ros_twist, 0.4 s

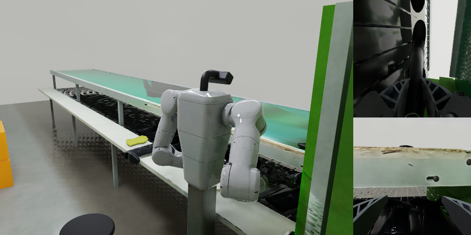R 266 -250 234, 98 -21 5, -21 -98 0, 89. L 419 -3 83, 91 -26 -33, 32 -10 94, 24. Camera -867 -767 785, 65 72 -25, 75 -67 0

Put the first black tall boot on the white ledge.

right_twist: {linear: {x: 0.000, y: -0.001, z: 0.001}, angular: {x: 0.00, y: 0.00, z: 0.00}}
right_gripper: {position: 0.089}
left_twist: {linear: {x: -0.002, y: 0.002, z: -0.001}, angular: {x: 0.01, y: -0.01, z: 0.00}}
left_gripper: {position: 0.000}
